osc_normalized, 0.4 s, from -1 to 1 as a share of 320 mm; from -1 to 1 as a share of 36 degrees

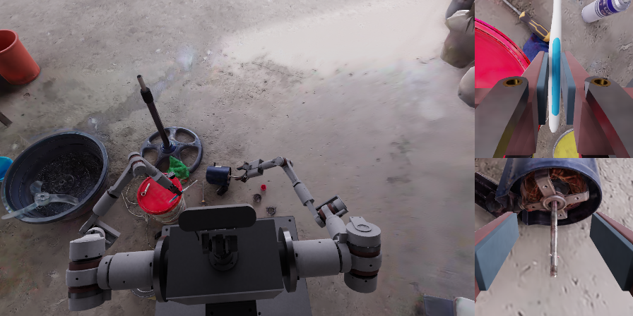R 595 -56 111, 20 66 -72, 97 -23 6, 58. L 407 236 324, -7 -34 -94, -72 -64 28, 9. Camera -132 -42 1502, 51 -1 -86, -6 -100 -2

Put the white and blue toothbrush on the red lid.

[0.000, 0.000, 0.000, 0.000, 0.000, 0.000, -0.49, 0.005, 0.019, -0.001, 0.005, 0.001, 0.023, 1.00]
